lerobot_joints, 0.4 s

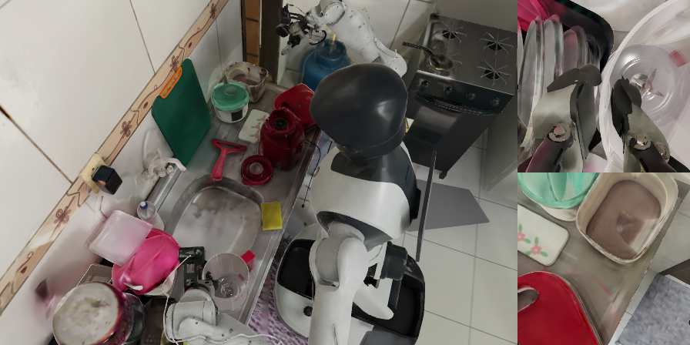R joints -72 -3 106 -72 12 -44 71, 455 -557 287, 70 39 -60, 48 -88 -2, 120. L joints 123 -14 -146 -106 -21 -56 -83, 337 383 213, 25 -55 -80, -90 -44 2, 7. Camera 95 578 1270, 18 -48 -86, -93 -37 1
{"right_j1.pos": -71.9, "right_j2.pos": -3.5, "right_j3.pos": 105.7, "right_j4.pos": -72.2, "right_j5.pos": 12.1, "right_j6.pos": -43.7, "right_j7.pos": 70.6, "right_grip.pos": 100, "left_j1.pos": 122.7, "left_j2.pos": -13.7, "left_j3.pos": -146.1, "left_j4.pos": -105.8, "left_j5.pos": -21.2, "left_j6.pos": -55.5, "left_j7.pos": -82.6, "left_grip.pos": 6}

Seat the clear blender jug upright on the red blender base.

{"right_j1.pos": -71.9, "right_j2.pos": -3.5, "right_j3.pos": 105.7, "right_j4.pos": -72.2, "right_j5.pos": 12.1, "right_j6.pos": -43.7, "right_j7.pos": 70.6, "right_grip.pos": 100, "left_j1.pos": 120.8, "left_j2.pos": -7.4, "left_j3.pos": -151.3, "left_j4.pos": -112.2, "left_j5.pos": -26.5, "left_j6.pos": -38.4, "left_j7.pos": -82.3, "left_grip.pos": 0}
